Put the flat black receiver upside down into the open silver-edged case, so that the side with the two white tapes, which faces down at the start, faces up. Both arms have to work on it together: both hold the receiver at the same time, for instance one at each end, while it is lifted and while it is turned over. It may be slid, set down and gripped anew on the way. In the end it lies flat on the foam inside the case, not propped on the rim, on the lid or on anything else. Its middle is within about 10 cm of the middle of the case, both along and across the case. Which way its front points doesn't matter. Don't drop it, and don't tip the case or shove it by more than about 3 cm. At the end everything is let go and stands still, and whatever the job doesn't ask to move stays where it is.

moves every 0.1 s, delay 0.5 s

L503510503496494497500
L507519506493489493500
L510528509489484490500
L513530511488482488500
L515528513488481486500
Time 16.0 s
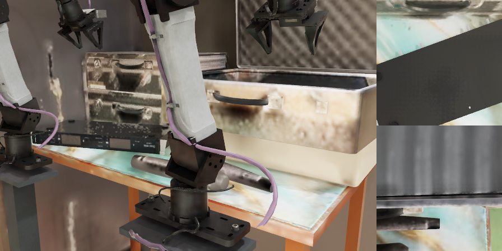C513 R552506440528588538578502437090 L424502537528586541581501442089

L516527513488481486500
L517527513488480485500
L517527513488480485500
L517528513488480485488
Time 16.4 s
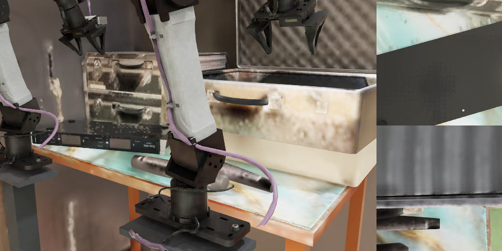C513 R552506440528588538578502437090 L425509538528588538587494450089

L517528514488479485488
L517529516487479485479
L517529517487479485485
L517529517487479485476
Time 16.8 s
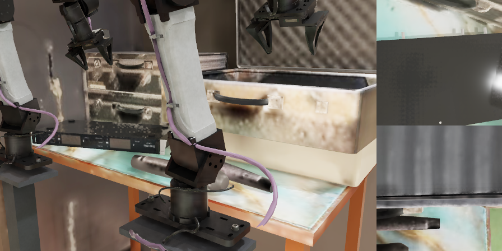C513 R552506440528588538578502437090 L429518542531589533593479468089

L517530517488479485483
L518530517488480485474
L518530519488480486483
L519529520488480486475
